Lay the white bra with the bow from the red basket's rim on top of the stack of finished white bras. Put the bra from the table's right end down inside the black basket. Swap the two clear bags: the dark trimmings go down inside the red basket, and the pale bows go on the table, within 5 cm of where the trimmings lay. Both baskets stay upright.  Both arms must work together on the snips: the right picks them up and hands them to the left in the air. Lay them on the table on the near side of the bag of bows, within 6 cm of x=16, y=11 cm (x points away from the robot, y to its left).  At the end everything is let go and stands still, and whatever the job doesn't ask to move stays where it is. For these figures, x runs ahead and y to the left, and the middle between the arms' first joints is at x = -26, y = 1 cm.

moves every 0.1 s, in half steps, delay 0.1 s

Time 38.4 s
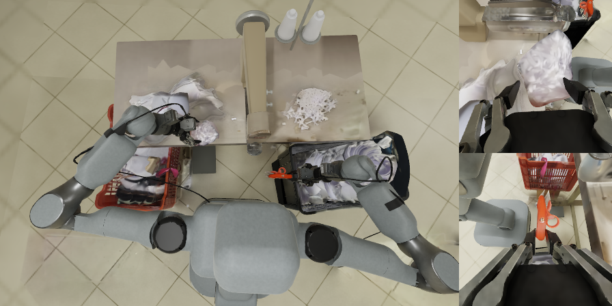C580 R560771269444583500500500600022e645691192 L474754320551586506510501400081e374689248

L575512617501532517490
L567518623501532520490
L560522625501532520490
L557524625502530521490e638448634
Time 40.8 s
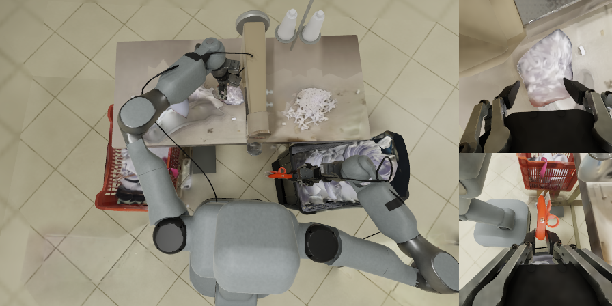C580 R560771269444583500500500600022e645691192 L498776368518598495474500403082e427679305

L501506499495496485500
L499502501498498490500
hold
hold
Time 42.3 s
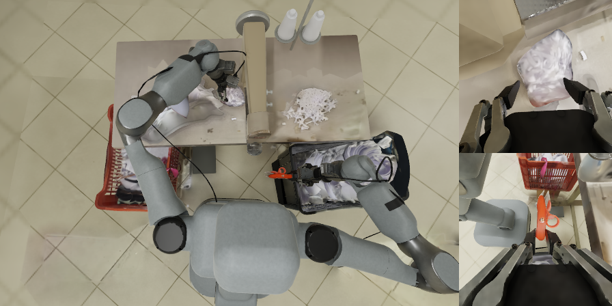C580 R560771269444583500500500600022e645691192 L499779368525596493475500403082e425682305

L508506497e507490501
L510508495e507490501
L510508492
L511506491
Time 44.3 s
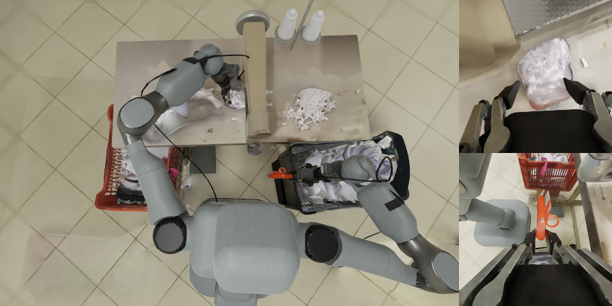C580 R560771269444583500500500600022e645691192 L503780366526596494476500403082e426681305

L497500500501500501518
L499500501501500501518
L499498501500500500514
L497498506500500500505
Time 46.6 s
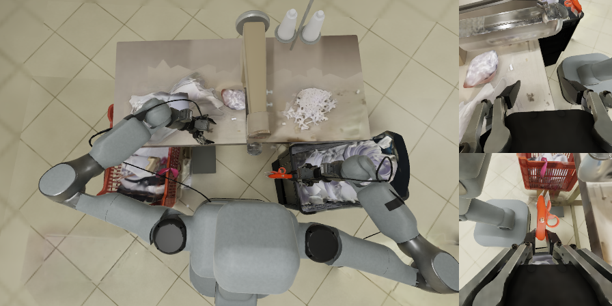C580 R560771269444583500500500600022e645691192 L483766310563577494490501401077e374686252

L516512358497512486489
L524514360497512489492
L555510374497508494491
L581504387497504497494
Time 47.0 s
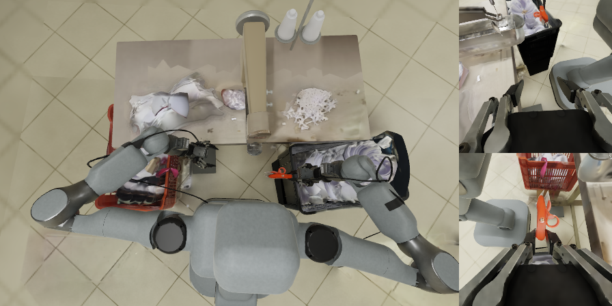C580 R560771269444583500500500600022e645691192 L488770285568573490484501401065e371689241

L609496416499502501495
L625492440499498507500
L626488463500498508500
L622488473502498510500
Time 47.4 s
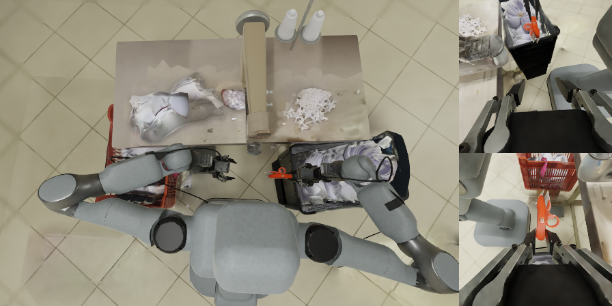C580 R560771269444583500500500600022e645691192 L511769274565576492488500401061e377688257

L596492484503498508500e589480649
L573490482503502506500e582470612
L534496493
L511500497
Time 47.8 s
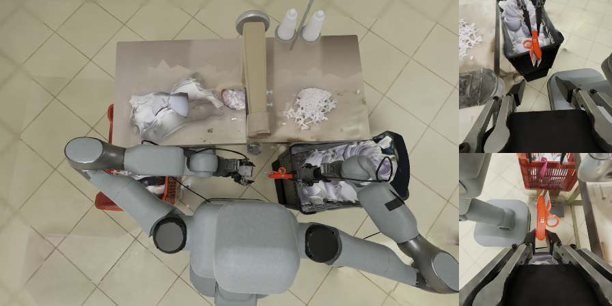C580 R560771269444583500500500600022e645691192 L526767272562578494490501401061e390686280

hold
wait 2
L517504502
L535510500
L547512496499500499495e564482558
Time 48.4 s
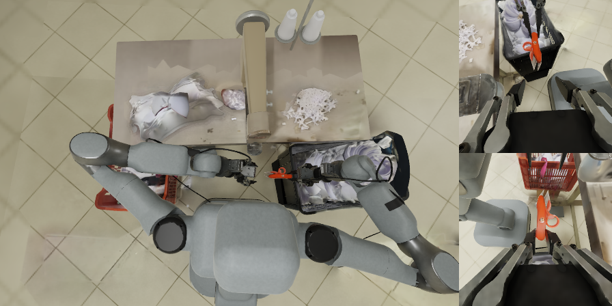C580 R560771269444583500500500600022e645691192 L530768272561579495489501401061e396685286

L551514495497500500495e572472560
L547516499500502503494
L550514499
L550512499501500499495e571480543
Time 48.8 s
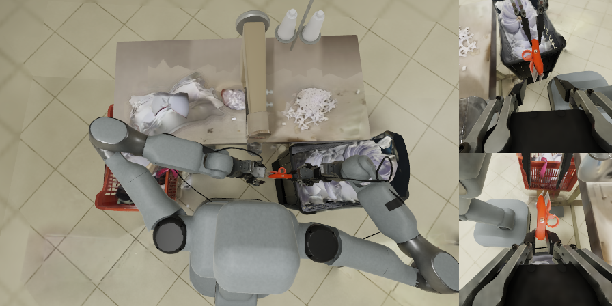C580 R560771269444583500500500600022e645691192 L540771271561579494489500401054e409682296

L548512498e575468539
L521510500501500501460
L504502501500500503460
L497498500499500501460e511466499
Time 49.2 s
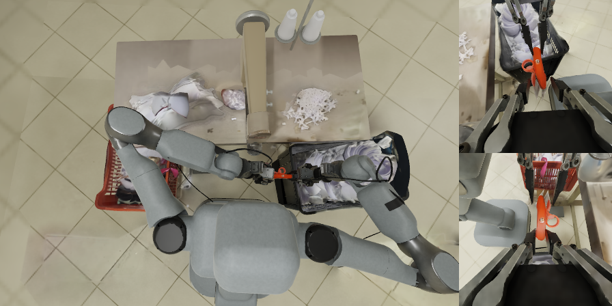C580 R560771269444583500500500600022e645691192 L546772271562579494490501401036e418679302

L497496497500502500472e514460499
L499498499500502500472
L500498497500500500472
hold
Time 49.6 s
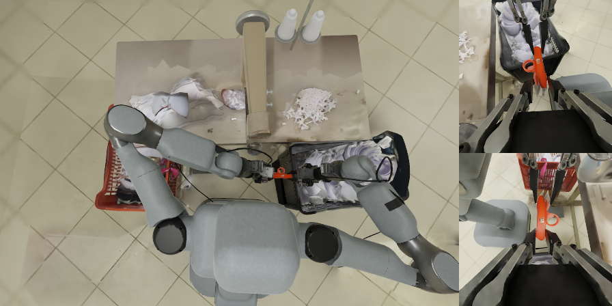C580 R560771269444583500500500600021e645691192 L545772271561579494489501401029e420675302

hold
hold
hold
R500500500500500500539
R500500500500500500539
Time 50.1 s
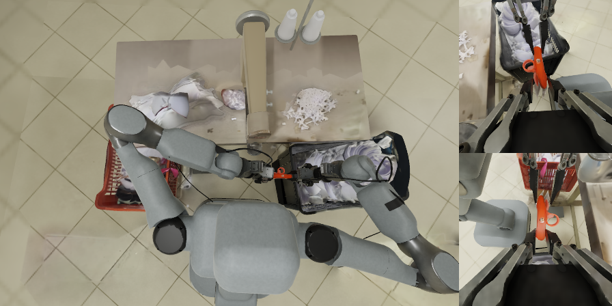C580 R560771269444583500500500600025e645691192 L545772271561579494490501401029e420675302

R500500500500500500534
R500500500500500500515
hold
hold
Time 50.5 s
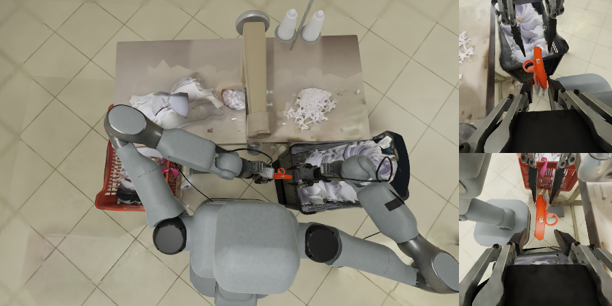C580 R560771269444583500500500600059e645691192 L545772271561579494489501401029e420675302

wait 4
R520488499
R540474498
R570464504 L476500503499502499490
R585458504 L451500504e450470468
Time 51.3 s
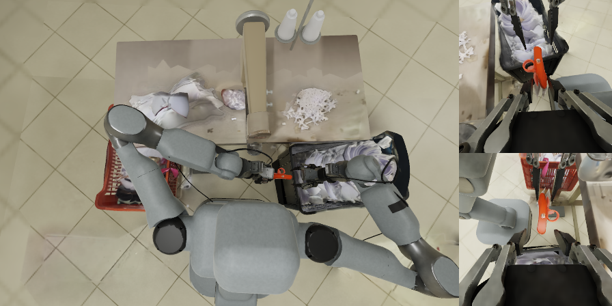C580 R567767267444583498498501600059e643691188 L544771271562578493488501401029e415673299

R599460504 L411502508500502497490e409466436
R603462502 L386502507500504497490
R589472503 L369504508499502499490
R571480505 L366502508498502496490
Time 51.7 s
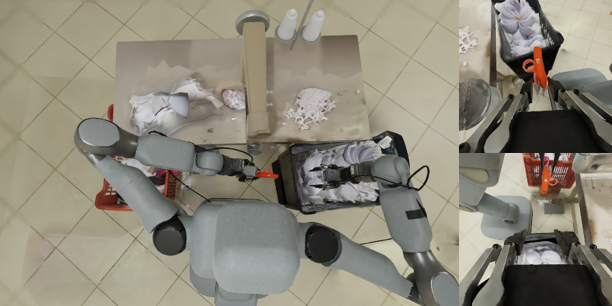C580 R586760267444583499499500600059e641691181 L524772272563577491485501401029e397670282

R537490504e497484494 L365502509498502496490
R514496505e499480499 L366502511497502497490
L374500534498498496490e415574317
L381500557498494496490e441592336
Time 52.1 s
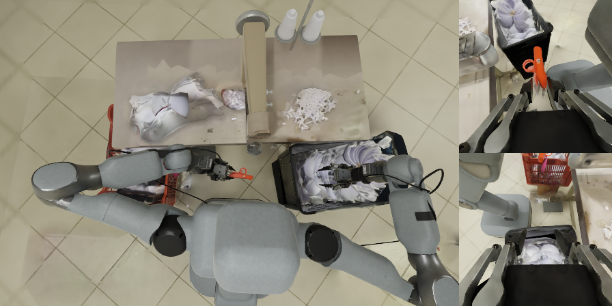C580 R590759267444583500499500600059e640690180 L497772274565575487480500402029e376675252

L411500595500484497490
L441502625503476500490
L470504637502460504490
L488508638499446507490
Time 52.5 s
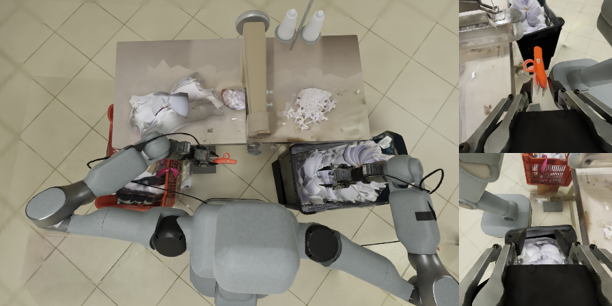C580 R590759267444583500500500600059e640690180 L485771296567574499498500400029e371681241

L503512622498442509490
L510514611499442510490
L511532580499456507490
L512550552497470506490
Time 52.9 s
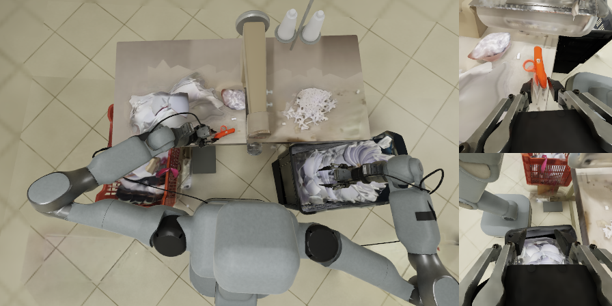C580 R590759267444583500500500600059e640690180 L486774320558577525538501407029e375677252

L504558522497486503490
L500554506
L494536497
L496516496
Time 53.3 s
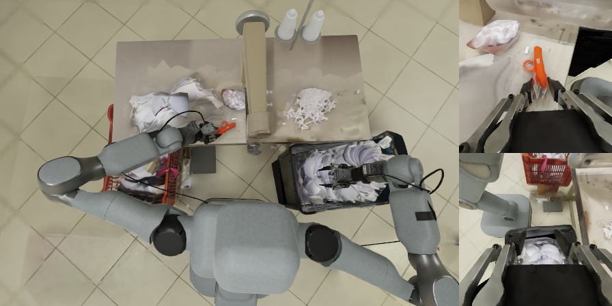C580 R590759267444583500500500600059e640690180 L487783323556578527543500410029e378676260

hold
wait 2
L500502500499498501522
L500502500499498501522
L501500499500500500519
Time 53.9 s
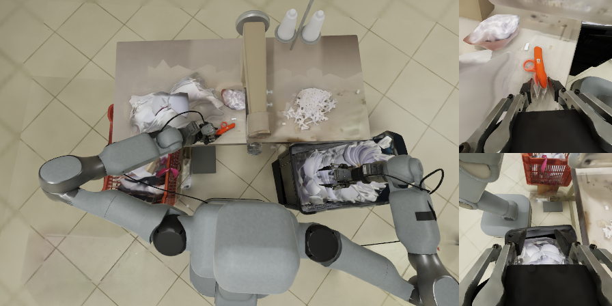C580 R590759267444583500500500600059e640690180 L486784323555579528544501410044e378676261

L500500497500500500506
hold
hold
hold
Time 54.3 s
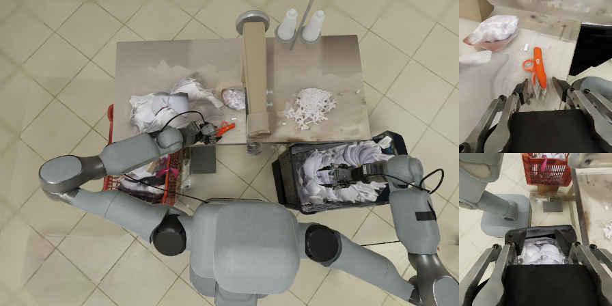C580 R590759267444583500500500600059e640690180 L487784323555579528544501410049e378676259

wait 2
L493482496
L487464494
L480438490
L474424484
L475414480
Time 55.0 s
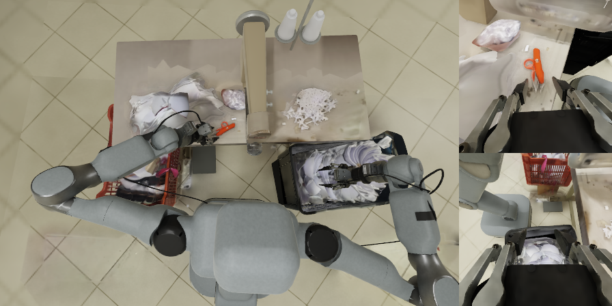C580 R590759267444583500500500600059e640690180 L482774319555579527544500410049e374679249

L476410476
L481424480
L487440488
L494468495
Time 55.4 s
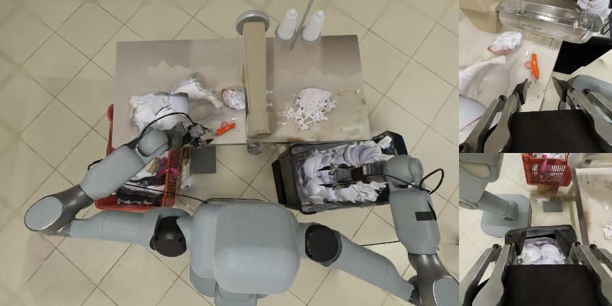C580 R590759267444583500500500600059e640690180 L477761314555579527544500410049e370686234

L501486501
hold
hold
hold
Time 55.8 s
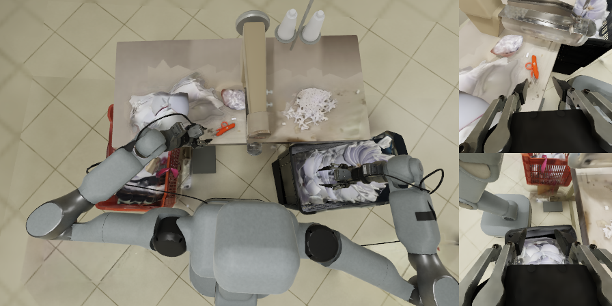C580 R590759267444583500500500600059e640690180 L477759314555579527544500410049e369688231

hold
hold
hold
hold
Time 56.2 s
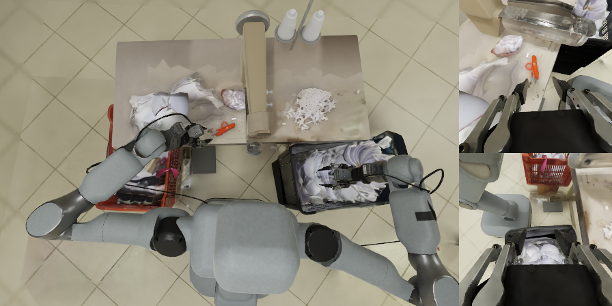C580 R590759267444583500500500600059e640690180 L477759314555579527544500410049e369688231

hold
hold
hold
hold
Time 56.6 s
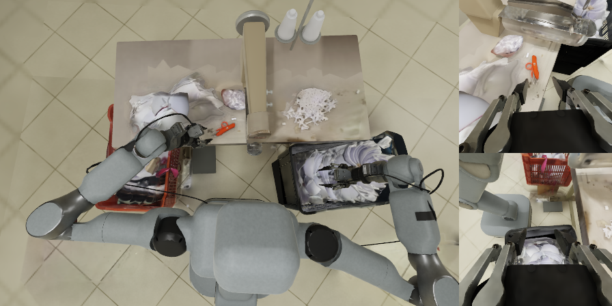C580 R590759267444583500500500600059e640690180 L477759314555579528544500410049e369688231

hold
hold
hold
hold
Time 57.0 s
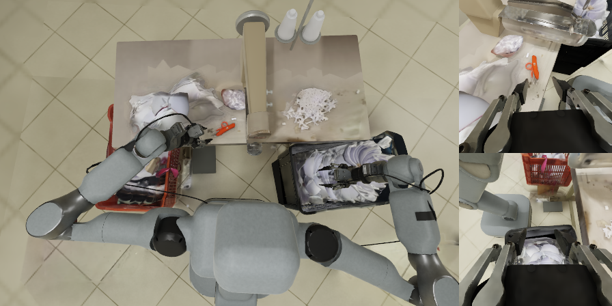C580 R590759267444583500500500600059e640690180 L477759314555579528544500410049e369688231

done
